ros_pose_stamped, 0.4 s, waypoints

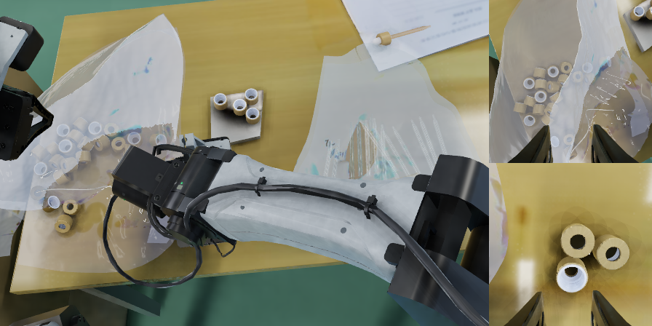R 188 74 35, 23 1 -97, 17 -98 3, 33. L 259 279 209, 45 -18 -87, -35 -94 1, 29. Camera 0 1 700, 38 6 -92, 3 -100 -5
right_pose: {position: {x: 0.1882, y: 0.0736, z: 0.0345}, orientation: {x: 0.989, y: 0.087, z: 0.118, w: 0.003}}
right_gripper: {position: 0.0332}
left_pose: {position: {x: 0.2585, y: 0.2788, z: 0.2093}, orientation: {x: 0.953, y: -0.172, z: 0.246, w: 0.051}}
left_gripper: {position: 0.0293}

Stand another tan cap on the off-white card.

right_pose: {position: {x: 0.1925, y: 0.0732, z: 0.0206}, orientation: {x: 0.989, y: 0.086, z: 0.123, w: -0.001}}
right_gripper: {position: 0.0339}
left_pose: {position: {x: 0.2585, y: 0.2788, z: 0.2094}, orientation: {x: 0.953, y: -0.172, z: 0.246, w: 0.051}}
left_gripper: {position: 0.0284}
